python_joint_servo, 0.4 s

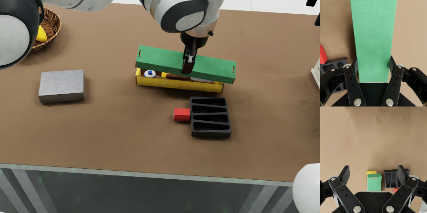R joints -7 -16 3 -118 2 100 90, 470 -405 291, 0 0 -100, -100 6 0, 87. L joints -51 23 -1 -98 14 128 -141, 487 -102 100, 24 6 -97, 97 -11 23, 64. Camera -246 -17 721, 66 -1 -75, 3 -100 4
right.servo_j([-0.121, -0.272, 0.044, -2.053, 0.034, 1.751, 1.567])
right.gripper.move(0.087)
left.servo_j([-0.890, 0.408, -0.018, -1.712, 0.245, 2.230, -2.455])
left.gripper.move(0.064)

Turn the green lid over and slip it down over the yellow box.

right.servo_j([-0.121, -0.263, 0.045, -2.046, 0.033, 1.750, 1.568])
right.gripper.move(0.088)
left.servo_j([-0.891, 0.408, -0.015, -1.716, 0.251, 2.235, -2.463])
left.gripper.move(0.024)
